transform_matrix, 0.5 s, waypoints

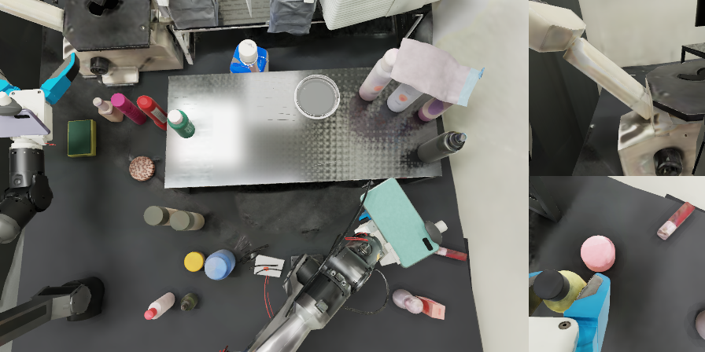R 105 -476 46, 22 -53 -82, -93 -37 0, 55. L 538 275 207, 100 2 -1, 1 -99 -13, 157. Camera 120 -193 855, 15 0 -99, -10 -100 -1
right matrix: 0.305 -0.928 0.216 0.105 -0.761 -0.374 -0.530 -0.476 0.573 -0.003 -0.820 0.046; gripper: 0.055
left matrix: 0.012 0.014 1.000 0.538 -0.128 -0.992 0.015 0.275 0.992 -0.128 -0.010 0.207; gripper: 0.157

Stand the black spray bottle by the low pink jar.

right matrix: 0.301 -0.928 0.219 0.106 -0.757 -0.373 -0.537 -0.477 0.580 -0.004 -0.814 0.045; gripper: 0.077
left matrix: 0.011 0.014 1.000 0.538 -0.128 -0.992 0.015 0.275 0.992 -0.128 -0.009 0.207
